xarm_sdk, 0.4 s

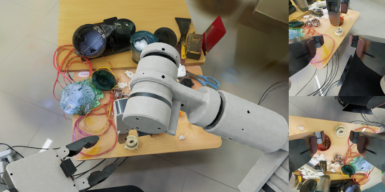R 415 -156 91, -3 0 -100, -7 100 0, 100. L 365 -35 78, 39 -68 -62, -87 -50 0, 102. Base. Camera 234 -71 813, 42 -16 -90, -12 -99 12
right.set_servo_cartesian([415.2, -156.3, 91.4, 179.9, -1.5, -176.0])
right.set_gripper_position(845)
left.set_servo_cartesian([364.7, -35.0, 78.3, 180.0, -51.7, -60.0])
left.set_gripper_position(848)
base.move(0.0, 0.0, 0.0)

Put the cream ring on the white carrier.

right.set_servo_cartesian([417.9, -159.3, 93.2, 180.0, 0.1, -175.4])
right.set_gripper_position(848)
left.set_servo_cartesian([364.5, -34.9, 78.1, 180.0, -51.6, -60.0])
left.set_gripper_position(845)
